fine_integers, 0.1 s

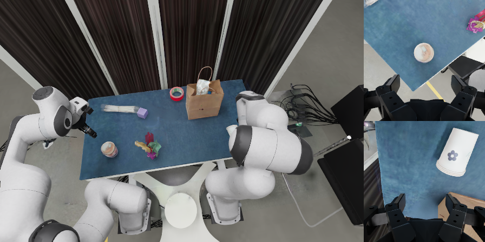R 411 -436 159, 48 6 -87, -31 94 -10, 65. L 311 411 337, 1 -3 -100, -60 -80 2, 82. Camera -133 -22 1202, 47 -3 -88, -9 -100 -2
41070,-43597,15854,-4510,25948,-301,6523,31080,41069,33700,29519,-9900,295,8210

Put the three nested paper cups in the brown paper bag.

40239,-42751,14059,-3758,25966,-225,6538,30685,42623,34985,29892,-9720,-18,8226
